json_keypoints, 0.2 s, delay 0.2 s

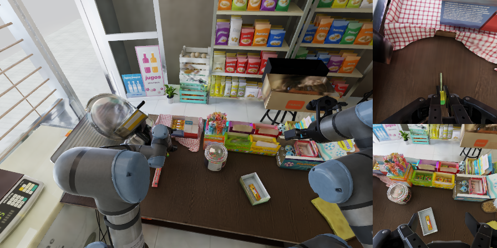R 371 -393 425, 49 3 -87, 0 -100 -3, 88. L 567 157 41, 29 1 -96, 3 -100 0, 11. Camera -68 0 957, 69 4 -72, 3 -100 -2
{"right": {"points": [311.8, -396.2, 528.9, 370.9, -339.4, 426.1, 371.3, -446.9, 423.2]}, "left": {"points": [531.8, 156.5, 155.5, 567.2, 141.9, 40.7, 566.2, 172.8, 40.6]}}

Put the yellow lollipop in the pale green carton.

{"left": {"points": [446.3, 62.5, 204.2, 473.8, 40.8, 89.0, 481.3, 59.9, 89.0]}}
